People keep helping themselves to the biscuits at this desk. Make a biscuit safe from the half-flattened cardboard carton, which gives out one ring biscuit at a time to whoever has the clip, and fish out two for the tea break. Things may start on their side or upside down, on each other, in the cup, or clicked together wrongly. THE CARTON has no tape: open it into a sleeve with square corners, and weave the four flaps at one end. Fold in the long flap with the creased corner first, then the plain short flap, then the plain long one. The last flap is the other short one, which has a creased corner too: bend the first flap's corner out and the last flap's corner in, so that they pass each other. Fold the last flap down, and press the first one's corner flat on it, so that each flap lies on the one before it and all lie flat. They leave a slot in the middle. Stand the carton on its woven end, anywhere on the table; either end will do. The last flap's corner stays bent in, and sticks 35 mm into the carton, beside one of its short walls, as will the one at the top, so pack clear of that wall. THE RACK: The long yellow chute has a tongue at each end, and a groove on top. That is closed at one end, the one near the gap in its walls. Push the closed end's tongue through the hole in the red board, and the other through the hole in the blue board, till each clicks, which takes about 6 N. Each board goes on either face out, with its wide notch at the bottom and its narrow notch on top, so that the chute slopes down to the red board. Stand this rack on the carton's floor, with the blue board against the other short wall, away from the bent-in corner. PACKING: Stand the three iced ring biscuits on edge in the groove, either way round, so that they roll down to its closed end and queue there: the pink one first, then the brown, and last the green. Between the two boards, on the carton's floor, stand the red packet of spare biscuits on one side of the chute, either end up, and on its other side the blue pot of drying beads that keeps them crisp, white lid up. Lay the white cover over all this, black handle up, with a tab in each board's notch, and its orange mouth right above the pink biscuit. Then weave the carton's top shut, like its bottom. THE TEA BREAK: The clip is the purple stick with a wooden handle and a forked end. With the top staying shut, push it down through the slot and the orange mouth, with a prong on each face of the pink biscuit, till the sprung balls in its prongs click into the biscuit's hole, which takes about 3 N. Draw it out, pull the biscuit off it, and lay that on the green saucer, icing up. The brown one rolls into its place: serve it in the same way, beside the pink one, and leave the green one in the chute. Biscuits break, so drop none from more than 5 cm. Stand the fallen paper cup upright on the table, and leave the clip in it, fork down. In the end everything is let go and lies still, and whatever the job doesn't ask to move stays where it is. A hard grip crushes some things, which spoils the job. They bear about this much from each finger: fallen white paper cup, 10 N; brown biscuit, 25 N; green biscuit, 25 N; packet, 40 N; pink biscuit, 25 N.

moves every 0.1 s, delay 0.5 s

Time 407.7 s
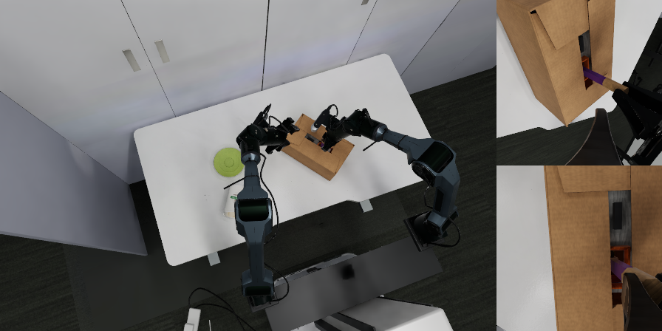C574 R571818367480597512557502582016 L539798363566569529548432555054

R494452508506500505490
R495450507506501505490
R496445506506501505490
R497441505505500505490
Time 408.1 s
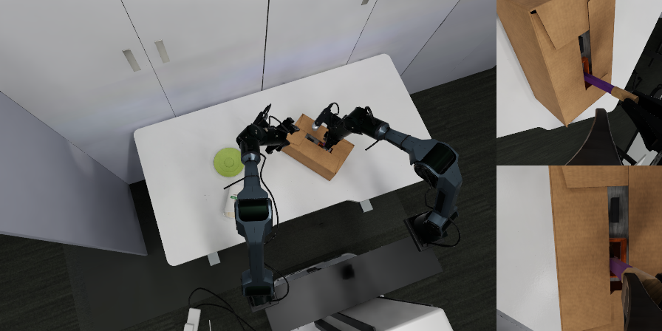C574 R572813366482598510557502582016 L539798363566569529548432555054

R497451506505500505490
R497462506506500505490
R496471506506500505490
R496474507506500505490
